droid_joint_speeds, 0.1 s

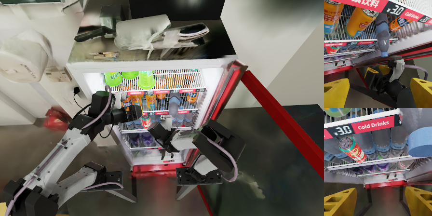R joints 49 82 21 5 30 46, 241 -78 10, 68 4 -73, -7 -99 -12, 60. L joints -24 55 45 -31 22 -32, 243 54 205, 49 -62 -61, -22 -77 61, 75. Camera -151 -48 852, 53 -3 -84, -6 -100 0

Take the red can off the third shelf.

[0.22, 1.09, 0.10, 1.10, 0.36, -0.01, 0.37, 0.43, 0.10, 0.55, -0.96, 0.88, 0.21, 0.20]
